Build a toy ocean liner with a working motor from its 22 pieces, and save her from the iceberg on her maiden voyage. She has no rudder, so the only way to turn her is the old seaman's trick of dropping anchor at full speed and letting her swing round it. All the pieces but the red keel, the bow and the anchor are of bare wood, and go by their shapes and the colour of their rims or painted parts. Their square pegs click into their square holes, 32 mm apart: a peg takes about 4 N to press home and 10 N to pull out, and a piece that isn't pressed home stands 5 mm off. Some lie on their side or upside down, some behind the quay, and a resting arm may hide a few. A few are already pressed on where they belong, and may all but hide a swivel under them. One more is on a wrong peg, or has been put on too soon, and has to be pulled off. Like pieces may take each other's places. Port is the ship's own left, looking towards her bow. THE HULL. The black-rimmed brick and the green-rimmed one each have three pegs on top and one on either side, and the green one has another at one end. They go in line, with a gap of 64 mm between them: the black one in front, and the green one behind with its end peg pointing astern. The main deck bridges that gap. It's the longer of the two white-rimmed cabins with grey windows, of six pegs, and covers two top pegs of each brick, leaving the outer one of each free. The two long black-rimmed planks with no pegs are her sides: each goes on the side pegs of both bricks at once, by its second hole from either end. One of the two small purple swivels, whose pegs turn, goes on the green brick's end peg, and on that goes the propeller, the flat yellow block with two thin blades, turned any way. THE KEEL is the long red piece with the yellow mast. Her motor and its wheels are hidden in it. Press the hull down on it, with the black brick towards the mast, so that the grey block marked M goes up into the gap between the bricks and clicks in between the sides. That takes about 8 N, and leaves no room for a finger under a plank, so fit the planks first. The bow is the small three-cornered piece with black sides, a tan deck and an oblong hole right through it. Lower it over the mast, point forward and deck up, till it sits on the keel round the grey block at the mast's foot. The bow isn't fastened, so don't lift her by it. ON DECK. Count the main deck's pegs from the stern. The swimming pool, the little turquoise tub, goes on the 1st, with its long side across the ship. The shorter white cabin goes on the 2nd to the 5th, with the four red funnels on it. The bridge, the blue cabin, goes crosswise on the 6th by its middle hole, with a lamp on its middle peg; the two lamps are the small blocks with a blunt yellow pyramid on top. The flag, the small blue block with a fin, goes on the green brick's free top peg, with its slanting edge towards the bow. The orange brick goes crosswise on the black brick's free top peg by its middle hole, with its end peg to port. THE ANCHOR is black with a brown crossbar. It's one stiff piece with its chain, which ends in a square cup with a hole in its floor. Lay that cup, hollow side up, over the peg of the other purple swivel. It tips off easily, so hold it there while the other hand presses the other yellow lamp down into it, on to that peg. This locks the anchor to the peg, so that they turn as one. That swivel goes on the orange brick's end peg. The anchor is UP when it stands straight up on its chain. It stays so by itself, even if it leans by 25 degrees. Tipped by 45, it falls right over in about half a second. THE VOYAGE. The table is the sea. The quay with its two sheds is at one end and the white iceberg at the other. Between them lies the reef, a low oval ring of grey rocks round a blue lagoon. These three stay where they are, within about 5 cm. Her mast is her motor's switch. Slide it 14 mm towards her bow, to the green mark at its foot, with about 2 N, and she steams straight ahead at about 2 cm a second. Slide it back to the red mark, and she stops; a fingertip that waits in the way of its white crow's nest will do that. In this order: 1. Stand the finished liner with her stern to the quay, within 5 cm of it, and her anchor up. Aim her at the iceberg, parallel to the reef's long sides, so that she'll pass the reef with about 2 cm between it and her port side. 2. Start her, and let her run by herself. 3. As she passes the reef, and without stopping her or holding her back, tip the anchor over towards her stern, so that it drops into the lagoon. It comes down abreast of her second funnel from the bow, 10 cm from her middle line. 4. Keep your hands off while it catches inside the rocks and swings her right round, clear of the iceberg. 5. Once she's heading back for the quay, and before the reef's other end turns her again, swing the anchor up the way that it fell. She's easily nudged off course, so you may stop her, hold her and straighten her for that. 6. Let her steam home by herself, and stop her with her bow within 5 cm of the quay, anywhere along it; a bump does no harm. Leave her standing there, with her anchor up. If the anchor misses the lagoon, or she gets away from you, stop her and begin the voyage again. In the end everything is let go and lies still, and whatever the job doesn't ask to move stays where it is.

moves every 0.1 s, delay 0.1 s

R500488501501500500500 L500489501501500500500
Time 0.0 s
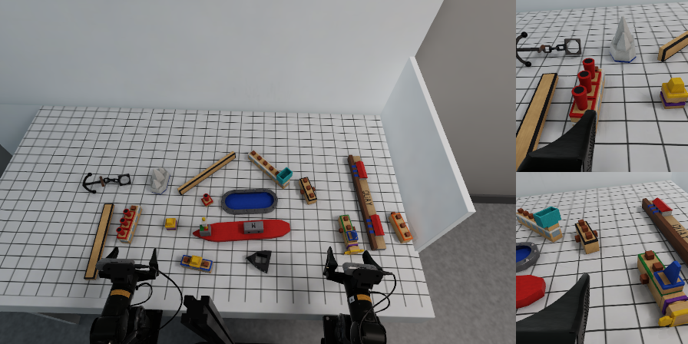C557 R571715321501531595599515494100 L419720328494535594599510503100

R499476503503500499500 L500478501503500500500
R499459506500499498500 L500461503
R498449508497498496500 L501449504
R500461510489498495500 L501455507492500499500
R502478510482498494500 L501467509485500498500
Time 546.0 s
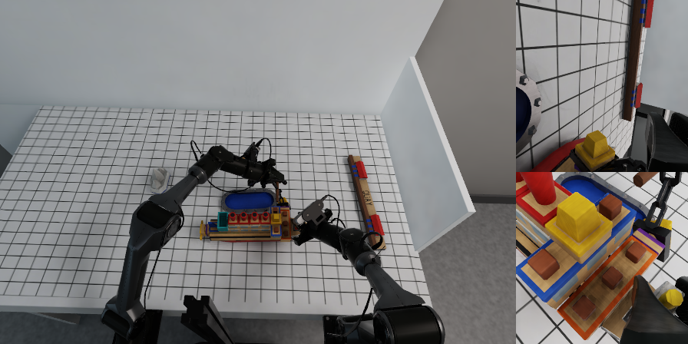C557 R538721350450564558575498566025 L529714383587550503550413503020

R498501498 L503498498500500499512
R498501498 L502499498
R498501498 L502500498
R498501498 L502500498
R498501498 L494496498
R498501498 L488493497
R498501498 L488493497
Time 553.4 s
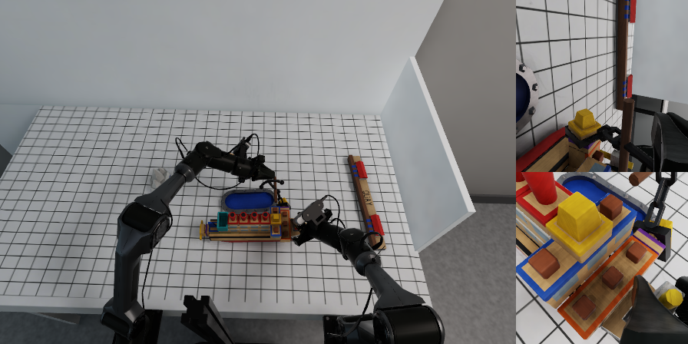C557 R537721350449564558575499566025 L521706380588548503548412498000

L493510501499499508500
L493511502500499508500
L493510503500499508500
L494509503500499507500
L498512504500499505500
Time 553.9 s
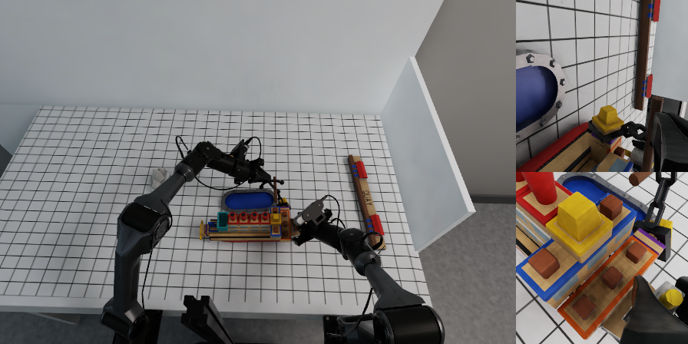C557 R537721350449564558575499566025 L518712380582558502558418498000

L502516504
L507513504
L511512504
L515509504
L517506505
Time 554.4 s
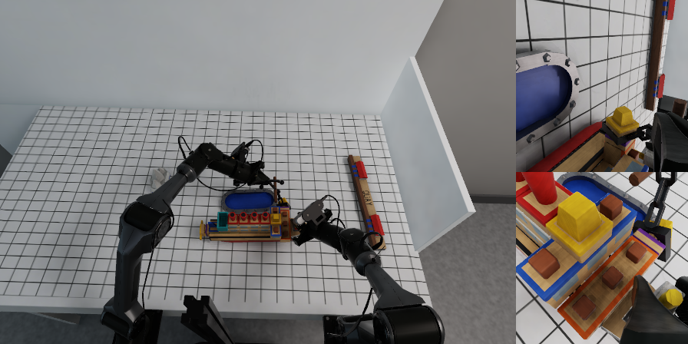C557 R537721350449564558575499566025 L519716380580560501560420498000

L517501506
L517498506
L517497506
L517497505
L517498505
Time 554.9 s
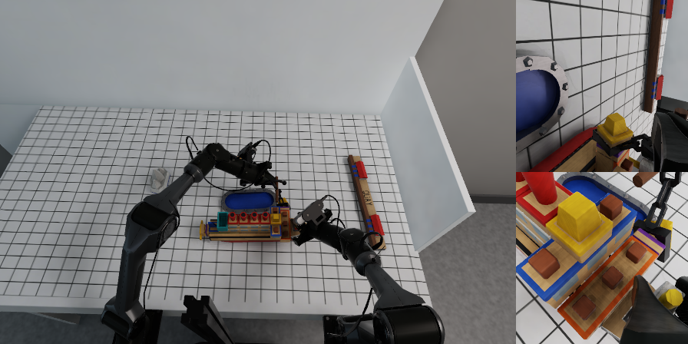C557 R537721350449564558575499566025 L524715380580560501560420498000

L517499505
L516499505
L515500505501497499500
L512500505501497499500
L509500505
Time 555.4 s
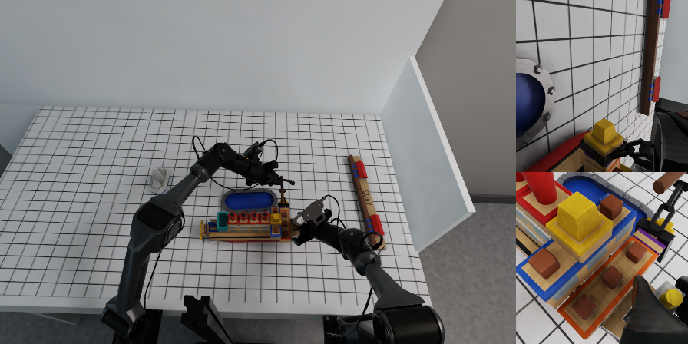C557 R537721350449564558575499566025 L528715380580560501560420498000

L506500505
L505500505
L498497504
L492493504
L492493504
L490492504
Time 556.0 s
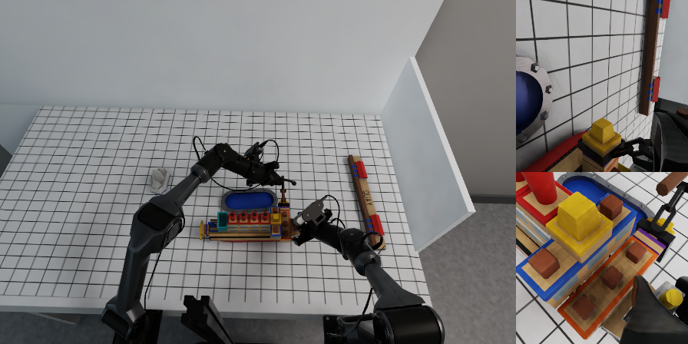C557 R537721350449564558575499566025 L527714380580560502560420499000

L490492503
L490493502
L491494501
L493495500
L494495500
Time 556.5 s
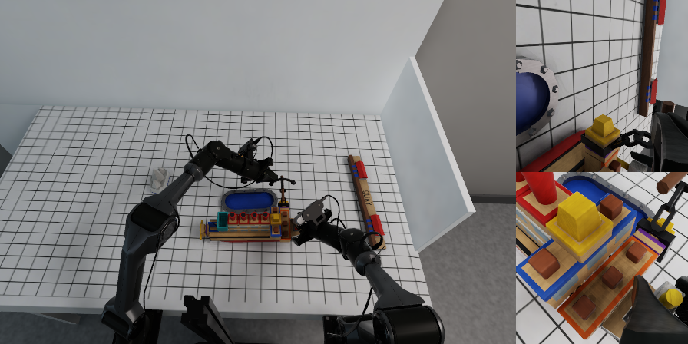C557 R537721350449564558575499566025 L523711381580560503560420498000

L494495500
L494494500
L496496501
L499497501
L501498500
